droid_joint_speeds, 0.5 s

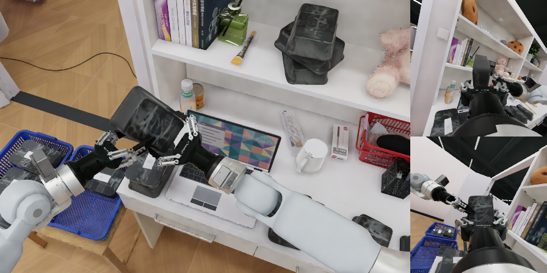R joints 1 58 -60 100 40 12 5, 503 190 373, 36 93 8, 81 -35 46, 99. L joints 95 -47 -52 -126 -66 21 15, 482 211 368, 83 -55 -1, -52 -80 31, 82. Camera 87 -55 1003, 55 16 -82, 27 -96 0

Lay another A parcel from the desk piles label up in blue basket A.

[0.00, 0.00, 0.00, 0.00, 0.00, 0.00, 0.00, 0.44, 0.00, 0.03, 0.02, 0.01, -0.01, -0.03, -0.02, 0.89]
